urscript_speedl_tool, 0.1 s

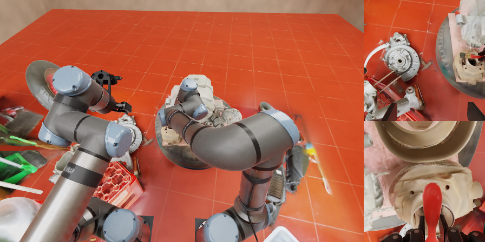R -44 820 675, -26 96 6, -21 0 -98, 21. L -267 535 497, 1 88 48, 100 1 -3, 87. Camera 1183, 0 77 64, 100 0 0

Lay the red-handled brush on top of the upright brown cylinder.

speedl(in_tool([0.005, 0.000, 0.009, 0.00, 0.00, 0.00]), a=5) # right
rq_move(255) # right
speedl(in_tool([0.000, 0.000, 0.000, 0.00, 0.00, 0.00]), a=5) # left
rq_move(1) # left
